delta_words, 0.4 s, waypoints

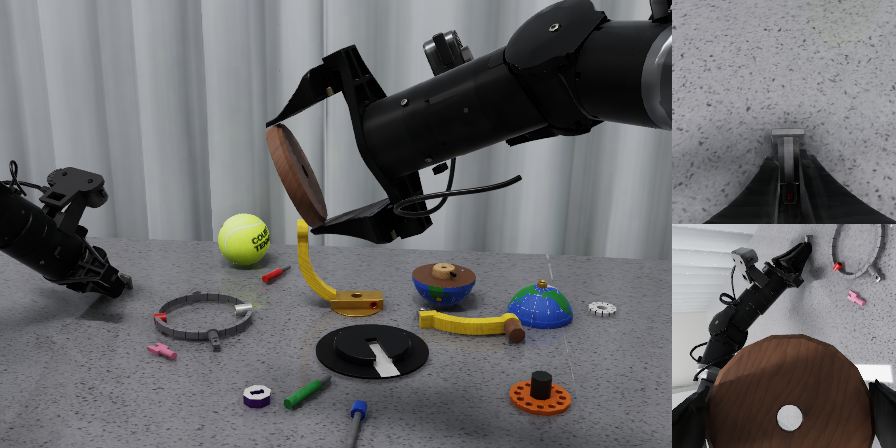R -21 164 620, -75 43 51, 41 90 -15, 85. L -270 376 892, 42 68 59, 80 2 -60, 10. Camera 391, 0 32 95, 100 0 0

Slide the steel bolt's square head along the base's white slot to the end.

R right 0 close 40 L up 12 near 1 tipaway 0 close 10
